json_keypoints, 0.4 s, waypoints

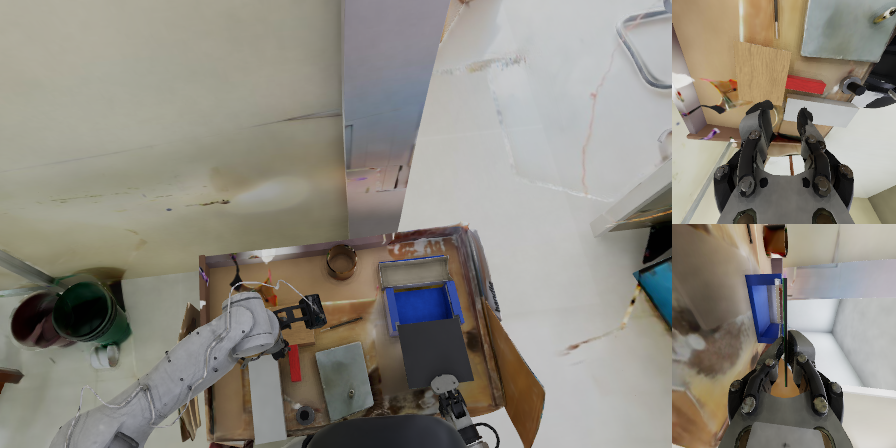R 264 -218 102, 96 26 -12, 12 0 99, 4. L 375 132 151, 4 -16 -99, -97 -24 0, 31. Camera 185 26 1280, 38 -3 -93, -8 -100 0
{"right": {"points": [149.1, -249.0, 116.0, 262.7, -218.0, 90.1, 265.6, -218.0, 114.1]}, "left": {"points": [370.0, 151.2, 269.4, 349.8, 125.5, 151.1, 399.3, 137.9, 151.0]}}

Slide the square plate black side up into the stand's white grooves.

{"right": {"points": [149.5, -250.1, 102.5, 263.5, -219.5, 78.8, 265.8, -219.2, 98.6]}, "left": {"points": [370.0, 151.4, 269.3, 350.0, 125.6, 151.1, 399.0, 137.8, 150.9]}}
